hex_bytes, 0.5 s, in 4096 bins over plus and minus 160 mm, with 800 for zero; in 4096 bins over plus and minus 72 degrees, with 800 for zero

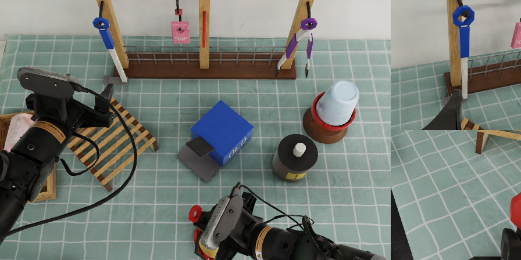R 1 737 154, -70 61 37, 46 -1 89, 13. L -199 610 363, 23 43 87, 97 0 -26, 74. Camera 862, -2 91 41, 100 2 0

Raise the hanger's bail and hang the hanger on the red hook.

7977FA7068019CE7F0FFF800800800800800800429
